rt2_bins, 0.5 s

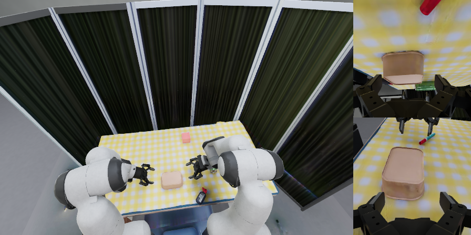R 389 -92 88, -4 83 -56, 99 10 8, 85. L 375 163 82, 0 -79 -61, 100 -4 4, 85. Camera -71 -7 1138, 70 -2 -72, -7 -100 -3

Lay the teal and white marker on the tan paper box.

0 136 100 129 88 85 167 0 147 160 128 194 113 97 122
